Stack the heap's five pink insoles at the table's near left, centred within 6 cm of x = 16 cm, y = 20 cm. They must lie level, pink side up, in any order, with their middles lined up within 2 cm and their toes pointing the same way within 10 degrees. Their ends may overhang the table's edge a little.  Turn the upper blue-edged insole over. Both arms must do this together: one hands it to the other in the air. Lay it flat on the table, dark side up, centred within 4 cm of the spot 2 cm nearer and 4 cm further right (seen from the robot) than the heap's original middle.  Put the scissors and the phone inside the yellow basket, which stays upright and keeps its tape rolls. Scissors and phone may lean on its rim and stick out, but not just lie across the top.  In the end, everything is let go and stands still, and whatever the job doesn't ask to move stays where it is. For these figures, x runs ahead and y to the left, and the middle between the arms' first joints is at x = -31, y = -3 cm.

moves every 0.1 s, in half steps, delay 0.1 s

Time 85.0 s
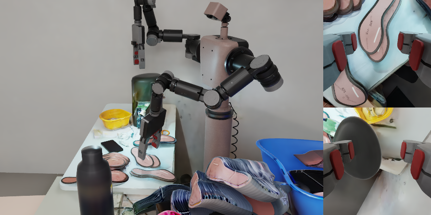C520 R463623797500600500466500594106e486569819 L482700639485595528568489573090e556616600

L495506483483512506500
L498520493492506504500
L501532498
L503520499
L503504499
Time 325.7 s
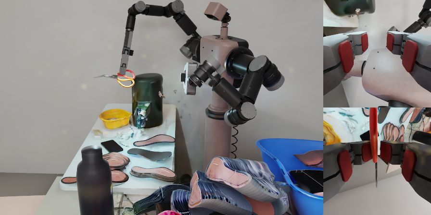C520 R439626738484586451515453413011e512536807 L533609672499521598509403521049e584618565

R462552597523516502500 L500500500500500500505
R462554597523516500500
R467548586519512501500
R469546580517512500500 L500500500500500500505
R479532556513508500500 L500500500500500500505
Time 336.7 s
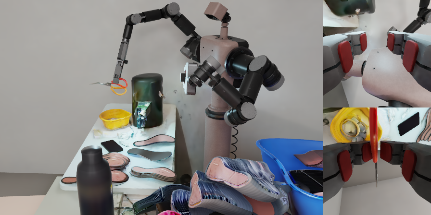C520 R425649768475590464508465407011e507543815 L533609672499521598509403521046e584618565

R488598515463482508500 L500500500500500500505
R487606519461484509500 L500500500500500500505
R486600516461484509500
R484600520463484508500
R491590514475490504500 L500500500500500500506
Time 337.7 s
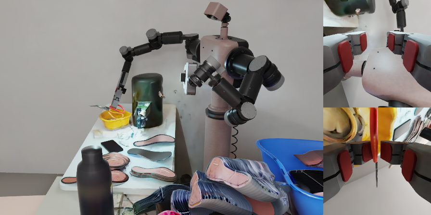C520 R420693773479564426531433433011e490594832 L533609672499521598509403521053e584618565

R501536498e495532483
R500522500
R500518500e498512493 L500500500500500500506
R499514497e498510493 L500500500
R502510501500500500531e500504500
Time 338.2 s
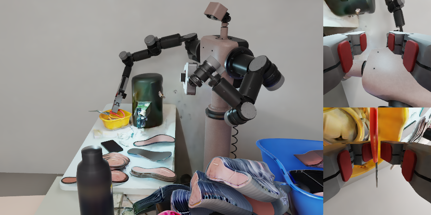C520 R420699773479564426531433433011e489602827 L533609672499521598509403521048e584618565

R505508504502500501531e503496510
R503504503502500501508 L500500500500500500506
Re503506499
Re502510494
Re500510494
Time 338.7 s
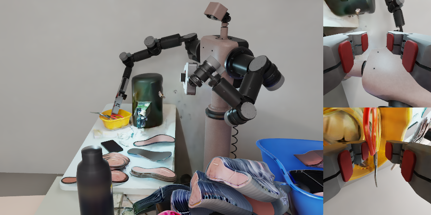C520 R421700773479565427532433432041e489601828 L533609672499521598509403521049e584618565

Re500508494 L500500500500500500505
Re500508494
Re500508494
Re500508494 L500500500500500500506
Re498508493 L500500500500500500505
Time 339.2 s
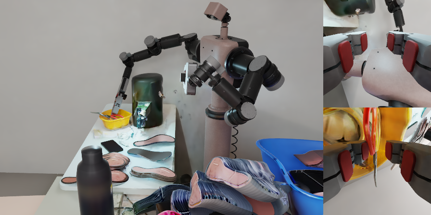C520 R420700773479564427531433432040e489601828 L533609672499521598509403521053e584618565

Re499508491
Re499508491
Re499508491 L501500498500500500506
Re498508493
Re498508493
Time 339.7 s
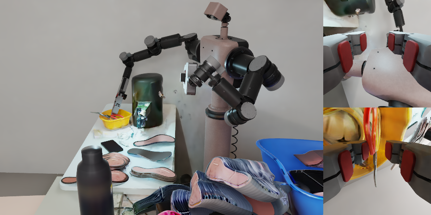C520 R420700773479565427531433432039e489601828 L533609672499521598509403521049e584618565

Re499508491
Re498508493 L500500500500500500507
Re498508493
Re498508493
Re498508493
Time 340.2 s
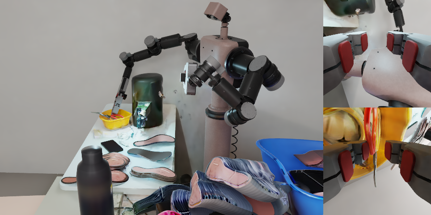C520 R420700773479564427531433432039e489601828 L533609672499521598509403521046e584618565

Re498508493 L500500500500500500507
Re498508493
Re498508493
Re498508493
Re499508491 L500500500500500500506
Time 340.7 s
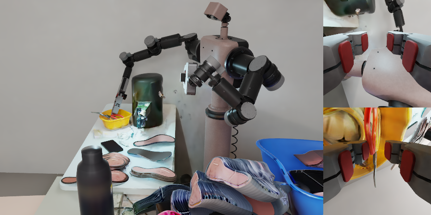C520 R420700773479564427531433432041e489601828 L533609672499521598509403521053e584618565

Re500508494
Re498510493
Re498508493
Re499508491 L500500500500500500505
Re498508493
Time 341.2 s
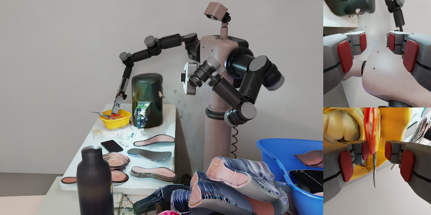C520 R420700773479564427531433432041e489601828 L533609672499521598509403521051e584618565

Re498508493
Re498508493 L500500500500500500505
Re498508493 L500500500500500500505
Re498508493
Re498508493
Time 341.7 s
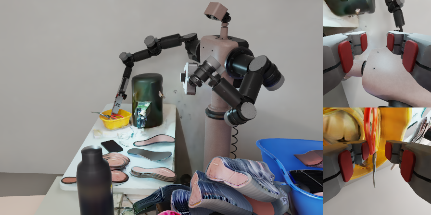C520 R420700773479564427531433432041e489601828 L533609672499521598509403521046e584618565

Re498508493 L500500500500500500508
Re498508493
Re498510493
Re498508493
Re498508493 L500500500500500500507
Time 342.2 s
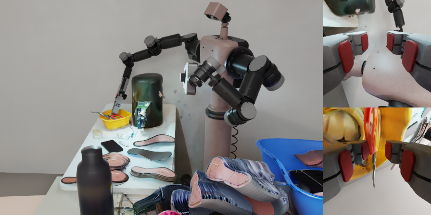C520 R420700773479564427531433432040e489601828 L533609672499521598509403521054e584618565

Re498508493
Re498508493
Re498508493
R501486504e502494505 L500500500500500500505
R500470511e504478518
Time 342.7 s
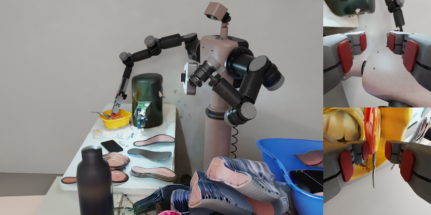C520 R421699773479564427532433432039e490599829 L533609672499521598509403521051e584618565

R499464515e505474521
R499462515 L500500500500500500505
R500458506505500498500 L500500500500500500505
R501454498510498497500
R497436484523496496500
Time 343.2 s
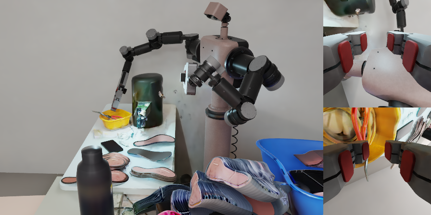C520 R421688775480567429531435430040e491586832 L533609672499521598509403521045e584618565

R495416468532496493500 L500500500500500500506
R500410460536494494500 L500500500500500500505
R498404446536494496500
R510436427533492503540
R519466407528488510540 L500500500500500500506
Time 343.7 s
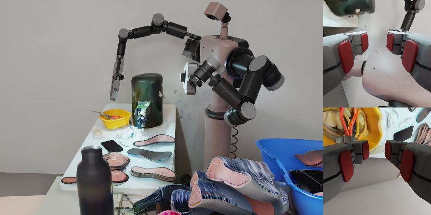C520 R421668763485587453530459414065e494561817 L533609672499521598509403521052e584618565

R526490399520486516540
R534510389517484519528
R541520387517484519509
R540520389517484519500 L500500500500500500507
R539520388517486519500
